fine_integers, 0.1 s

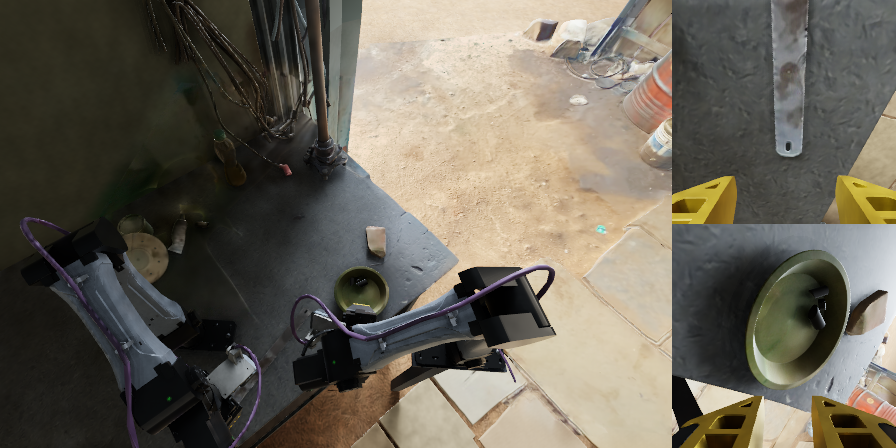R 41 -79 90, 64 -8 -76, 76 -5 65, 20. L -141 193 84, 0 3 -100, -56 -83 -2, 46. Camera -154 -41 835, 50 3 -87, 6 -100 0
4117,-7866,8997,18619,17268,6055,2024,-14053,19259,8371,-29798,9115,45,4632

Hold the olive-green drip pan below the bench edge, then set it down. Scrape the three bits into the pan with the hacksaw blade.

3789,-7825,9399,18817,17325,6048,2050,-14107,19157,8703,-29934,9159,115,4672
